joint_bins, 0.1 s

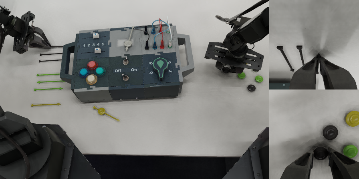R joints 18 21 45 -22 18 59, 296 -211 19, 15 -6 -99, -33 -94 0, 20. L joints 26 42 5 -30 60 -48, 406 389 14, 1 -47 -88, 100 4 -2, 2. Camera -105 6 706, 44 9 -90, 3 -100 -8

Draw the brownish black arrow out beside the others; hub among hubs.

128 128 128 128 128 128 62 128 128 128 128 128 128 0
